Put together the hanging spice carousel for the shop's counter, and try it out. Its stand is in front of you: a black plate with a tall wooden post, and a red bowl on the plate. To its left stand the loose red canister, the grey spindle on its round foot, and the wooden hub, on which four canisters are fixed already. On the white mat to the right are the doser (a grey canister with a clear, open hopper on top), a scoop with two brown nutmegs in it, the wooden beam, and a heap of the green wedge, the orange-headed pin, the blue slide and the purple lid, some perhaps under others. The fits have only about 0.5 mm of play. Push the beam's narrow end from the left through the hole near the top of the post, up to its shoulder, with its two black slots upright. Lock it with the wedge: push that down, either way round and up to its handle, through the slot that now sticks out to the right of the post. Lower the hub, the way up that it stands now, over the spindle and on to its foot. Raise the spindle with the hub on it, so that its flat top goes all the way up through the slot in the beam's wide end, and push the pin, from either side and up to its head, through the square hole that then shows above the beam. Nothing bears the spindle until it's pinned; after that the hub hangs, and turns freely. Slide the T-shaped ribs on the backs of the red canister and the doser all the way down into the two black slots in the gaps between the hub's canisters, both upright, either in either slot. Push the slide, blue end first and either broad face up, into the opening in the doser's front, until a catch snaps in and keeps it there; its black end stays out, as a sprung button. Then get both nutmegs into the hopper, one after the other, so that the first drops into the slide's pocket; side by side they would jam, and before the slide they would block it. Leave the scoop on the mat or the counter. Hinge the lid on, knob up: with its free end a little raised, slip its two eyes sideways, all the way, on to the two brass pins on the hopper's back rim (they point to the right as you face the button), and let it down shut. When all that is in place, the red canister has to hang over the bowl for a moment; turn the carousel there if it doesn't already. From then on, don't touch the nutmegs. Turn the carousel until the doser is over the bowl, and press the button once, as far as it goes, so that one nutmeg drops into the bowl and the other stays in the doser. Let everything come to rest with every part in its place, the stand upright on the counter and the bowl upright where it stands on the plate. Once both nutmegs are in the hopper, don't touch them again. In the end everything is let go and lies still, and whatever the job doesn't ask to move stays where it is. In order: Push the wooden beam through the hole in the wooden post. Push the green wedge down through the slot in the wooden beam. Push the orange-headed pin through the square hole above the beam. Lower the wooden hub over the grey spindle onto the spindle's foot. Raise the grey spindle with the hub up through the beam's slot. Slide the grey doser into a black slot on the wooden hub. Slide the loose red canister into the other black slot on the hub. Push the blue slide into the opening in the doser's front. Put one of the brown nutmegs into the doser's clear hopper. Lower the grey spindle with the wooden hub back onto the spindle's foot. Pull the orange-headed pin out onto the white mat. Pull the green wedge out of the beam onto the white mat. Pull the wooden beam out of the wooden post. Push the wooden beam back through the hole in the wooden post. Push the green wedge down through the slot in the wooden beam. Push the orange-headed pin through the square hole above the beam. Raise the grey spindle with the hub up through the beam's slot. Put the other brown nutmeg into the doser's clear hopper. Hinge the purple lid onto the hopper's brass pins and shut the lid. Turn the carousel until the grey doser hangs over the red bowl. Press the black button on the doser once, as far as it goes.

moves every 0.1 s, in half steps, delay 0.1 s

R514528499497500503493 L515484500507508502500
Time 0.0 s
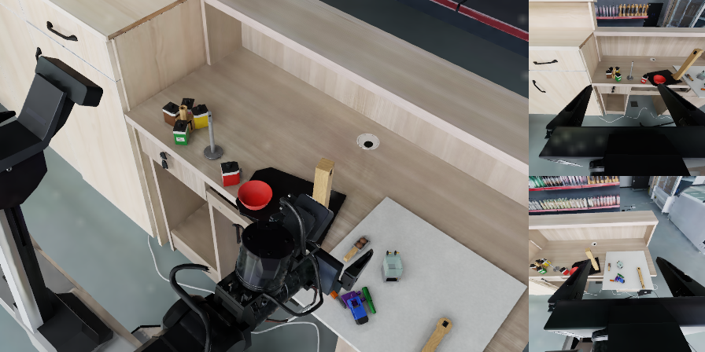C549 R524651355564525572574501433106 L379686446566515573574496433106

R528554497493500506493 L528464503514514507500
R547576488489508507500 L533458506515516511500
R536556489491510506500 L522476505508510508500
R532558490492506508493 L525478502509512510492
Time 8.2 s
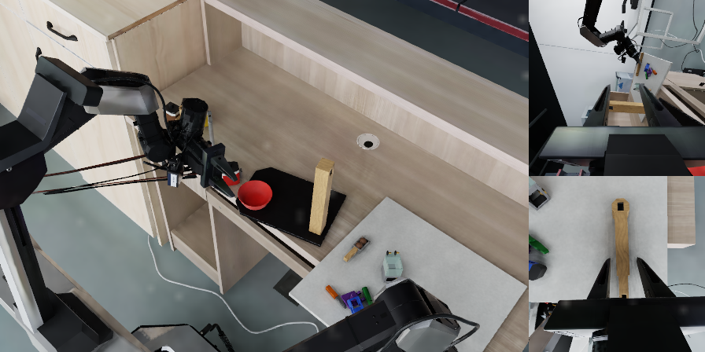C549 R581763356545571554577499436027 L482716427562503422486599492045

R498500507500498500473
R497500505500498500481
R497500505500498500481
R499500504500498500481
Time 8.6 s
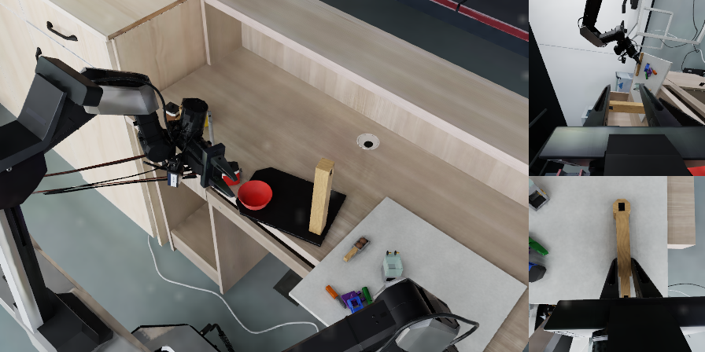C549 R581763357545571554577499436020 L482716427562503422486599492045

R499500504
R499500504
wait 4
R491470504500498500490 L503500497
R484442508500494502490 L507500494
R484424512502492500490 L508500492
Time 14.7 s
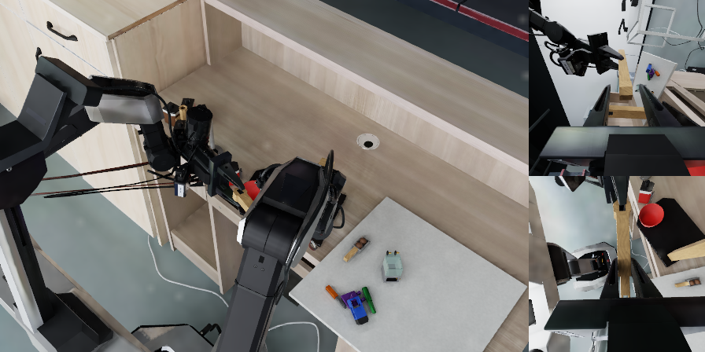C549 R497717407453570553583515554020 L487717421563502422488599493045

L511500485
L509500485
L509500485
L508500484
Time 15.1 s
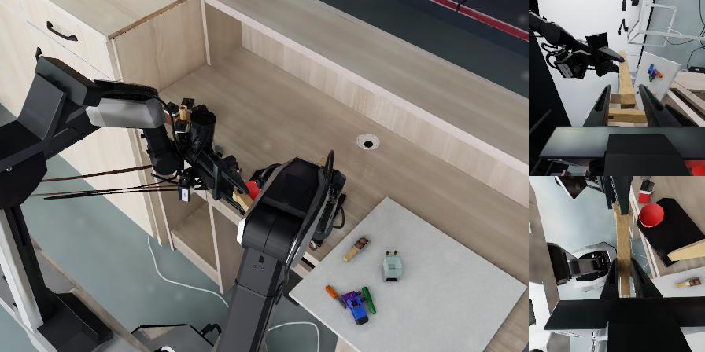C549 R497717407453570553583515554020 L490717419563502423490599494045

L508502484
L507502486
L507502486
L504500491498500500460
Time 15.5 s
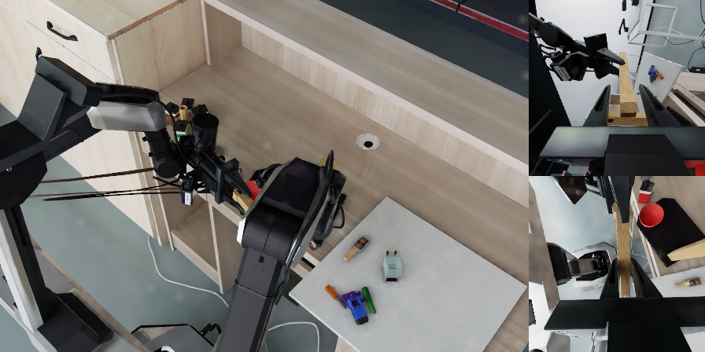C549 R497717407453570553583515554020 L491717417563502422490599494045

L500500494498500500460
L499502496498502500469
L499500496498502500483
L500500498499500502483
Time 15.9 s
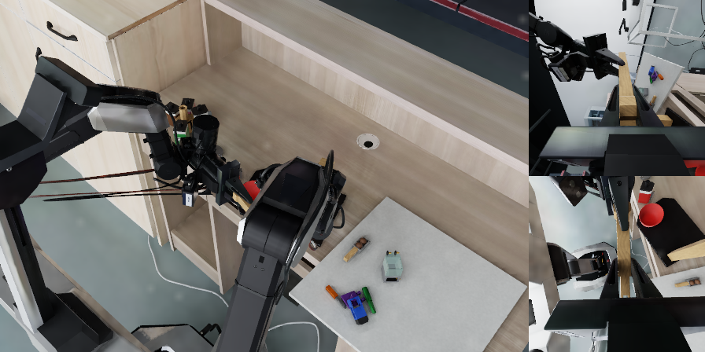C549 R497717407453570553583515554020 L491717416563501423489599493018

L500500498499500502483
hold
hold
hold
hold
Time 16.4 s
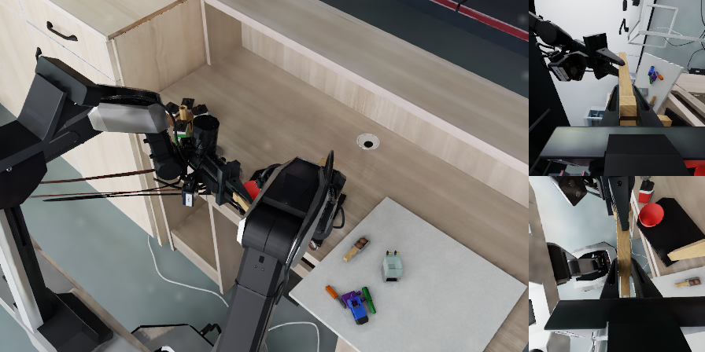C549 R497717407453570553583515554020 L491717416563501423488599492018

R500500500500500502523
R500500500500500502523
R500502500500500500518
hold
hold
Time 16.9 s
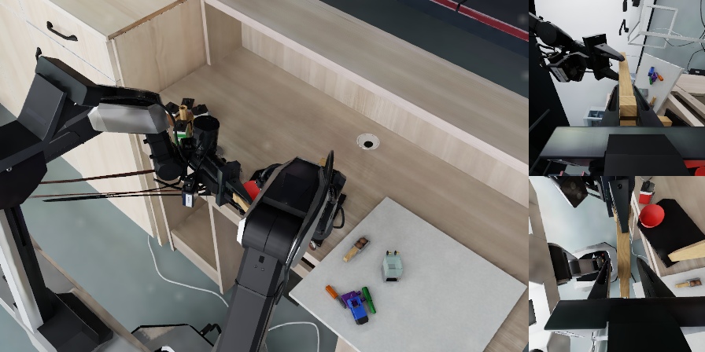C549 R497717407452570553582515555041 L491717416563501422488599492018

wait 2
R516482482500498498500 L488498511501490498490
R532462463 L476494520505482495490
R548446459501498498500 L469492524505478497490
R535456477 L481490521503484497490
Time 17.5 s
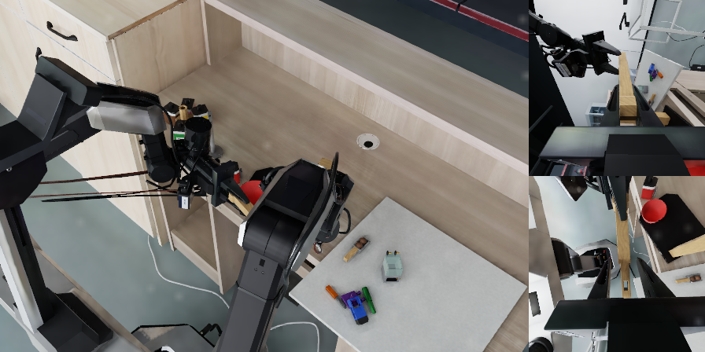C549 R500713401451571550581516557041 L488717418570502428490599493018

R528490481502492491500 L496490540505484497490
R522520472499480486500 L506492565505476495490
R520528472497482488500 L507490568507476494490
R523530476496484491500 L511494567505480495490
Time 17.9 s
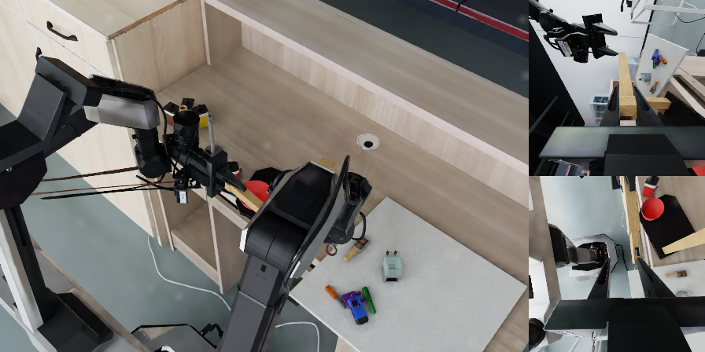C549 R505714397451574546575509565041 L488716427579502438493600494018

R525532475495480489500 L517490570507480494490
R527530477495480489500 L521492577507478494490
R530530480495480489500 L522492579507476494490
R533532485497480488500 L520492580507476494490
